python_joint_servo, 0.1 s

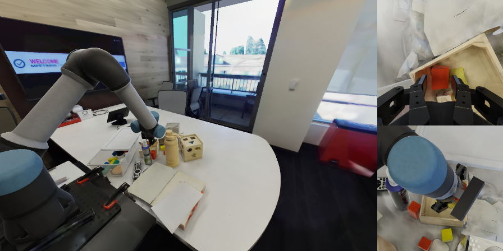R joints -184 -42 104 -151 -67 -11, 612 188 65, 1 40 -92, 12 -91 -39, 39. Camera 12 -535 646, 78 45 -43, 49 -87 0
arm.servo_j([-3.214, -0.734, 1.813, -2.636, -1.167, -0.192])
arm.gripper.move(0.039)

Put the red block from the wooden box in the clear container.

arm.servo_j([-3.209, -0.719, 1.809, -2.649, -1.170, -0.186])
